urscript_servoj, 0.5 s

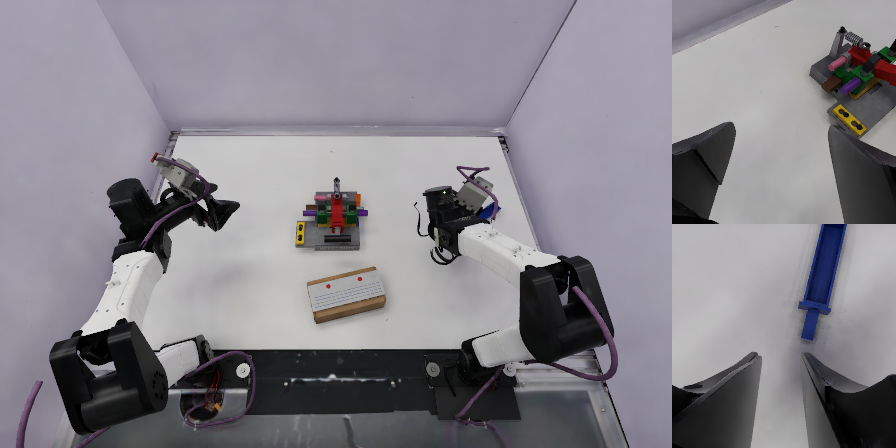R joints 15 86 46 -9 45 39, 358 -310 89, 63 -55 -54, -66 -75 -1, 31. L joints 15 68 40 13 56 11, 349 266 214, 74 -65 -17, -65 -76 4, 80. Camera -109 13 853, 51 -1 -86, -1 -100 1
servoj([0.2672, 1.4972, 0.7964, -0.1652, 0.7768, 0.6738]) # right
rq_move(168) # right
servoj([0.2669, 1.1915, 0.6925, 0.2219, 0.9782, 0.1995]) # left
rq_move(29) # left

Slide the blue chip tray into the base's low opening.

servoj([0.2565, 1.6730, 0.7048, 0.1119, 1.0862, 0.7602]) # right
rq_move(166) # right
servoj([0.2824, 1.2125, 0.6589, 0.2798, 1.0706, 0.2455]) # left
rq_move(28) # left
